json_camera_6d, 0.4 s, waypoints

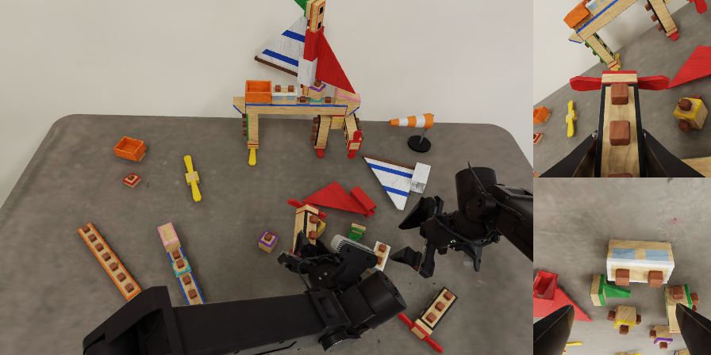R 269 131 717, -45 35 82, -45 71 -54, 75. L 77 115 659, -20 -55 81, 80 38 46, 31. Camera 716, 1 -65 -76
{"right": {"position": [0.269, 0.131, 0.717], "rotation": [0.773, 0.612, 0.167, -0.445, 0.711, -0.545], "gripper": 0.075}, "left": {"position": [0.077, 0.115, 0.659], "rotation": [0.558, -0.746, -0.363, 0.804, 0.379, 0.457], "gripper": 0.031}}

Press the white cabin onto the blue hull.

{"right": {"position": [0.263, 0.144, 0.717], "rotation": [0.755, 0.638, 0.149, -0.456, 0.676, -0.579], "gripper": 0.076}, "left": {"position": [0.077, 0.115, 0.659], "rotation": [0.561, -0.744, -0.362, 0.803, 0.384, 0.456], "gripper": 0.000}}
